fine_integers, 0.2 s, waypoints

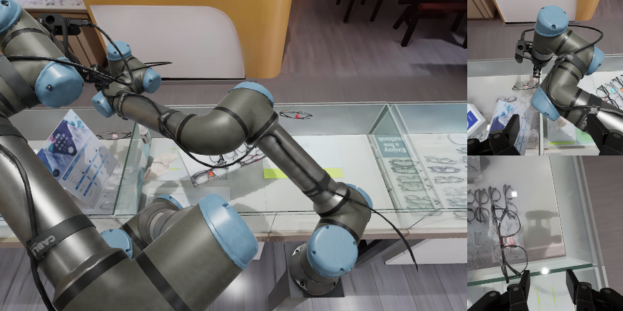R 607 400 78, 5 24 -97, 99 -12 2, 51. L 380 343 420, 49 -1 -87, -2 -100 0, 88. Camera -196 -28 916, 57 -1 -82, -2 -100 0
60673,39979,7759,-22265,-19786,-2942,5097,37964,34261,41988,30402,-330,7881,8758

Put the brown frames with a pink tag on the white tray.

59464,41024,7162,-21719,-20363,-2742,5092,37964,34261,41992,30402,-331,7881,8760
